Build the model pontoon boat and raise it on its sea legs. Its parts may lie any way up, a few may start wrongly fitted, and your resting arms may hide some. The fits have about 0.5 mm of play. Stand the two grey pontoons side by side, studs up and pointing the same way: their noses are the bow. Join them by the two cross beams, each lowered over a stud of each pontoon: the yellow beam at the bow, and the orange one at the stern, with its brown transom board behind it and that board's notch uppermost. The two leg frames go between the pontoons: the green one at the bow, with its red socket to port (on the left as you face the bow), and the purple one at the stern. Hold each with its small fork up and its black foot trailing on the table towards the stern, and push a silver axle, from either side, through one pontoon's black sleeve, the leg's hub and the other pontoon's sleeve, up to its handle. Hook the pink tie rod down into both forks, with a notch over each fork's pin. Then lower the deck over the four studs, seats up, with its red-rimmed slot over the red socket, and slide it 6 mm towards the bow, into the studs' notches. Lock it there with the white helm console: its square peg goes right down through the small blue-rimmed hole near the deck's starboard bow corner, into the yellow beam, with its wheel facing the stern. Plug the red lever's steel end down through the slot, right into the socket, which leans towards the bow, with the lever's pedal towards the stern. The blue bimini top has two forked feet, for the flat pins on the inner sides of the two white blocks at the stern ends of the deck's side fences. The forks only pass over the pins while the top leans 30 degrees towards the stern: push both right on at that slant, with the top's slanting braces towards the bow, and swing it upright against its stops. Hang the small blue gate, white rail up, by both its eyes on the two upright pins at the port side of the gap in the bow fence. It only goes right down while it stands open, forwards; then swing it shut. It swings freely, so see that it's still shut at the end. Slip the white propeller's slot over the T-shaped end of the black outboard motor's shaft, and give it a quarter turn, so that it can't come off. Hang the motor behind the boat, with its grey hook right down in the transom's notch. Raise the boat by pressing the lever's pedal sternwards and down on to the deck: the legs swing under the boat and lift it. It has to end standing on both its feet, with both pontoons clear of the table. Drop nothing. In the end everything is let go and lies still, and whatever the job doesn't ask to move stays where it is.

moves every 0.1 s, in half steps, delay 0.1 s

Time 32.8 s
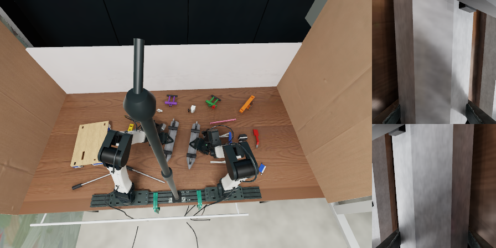C558 R510744362435566538567573489050 L477745368571569513570430487050

R500500500500500500509 L500494510
R510486504502500500514 L500492510
R523480511502502498505 L500494510
R532472510504502498511 L500492510
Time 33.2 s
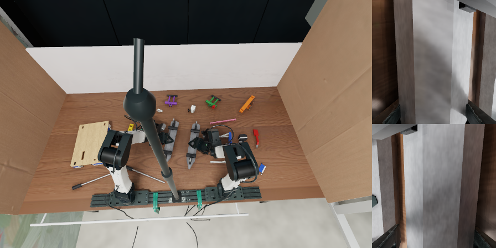C558 R511743362434565537567573491063 L477745368571569513570430487050

R536468510504504500509 L500492510
R544458510506502500515 L500492510
R548450510508502500511 L500492510
R552440507508500500505 L500492510
